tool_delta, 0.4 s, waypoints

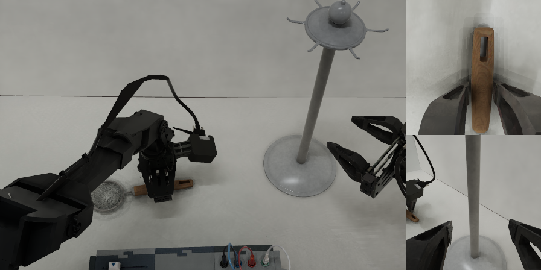R 242 721 488, -71 17 68, 69 0 72, 67. L -103 882 479, 0 100 -2, 16 -2 -99, 25. Camera 895, -1 82 57, 100 2 0

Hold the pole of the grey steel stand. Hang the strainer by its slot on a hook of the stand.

R500491577501500500500 L500500499500500500526
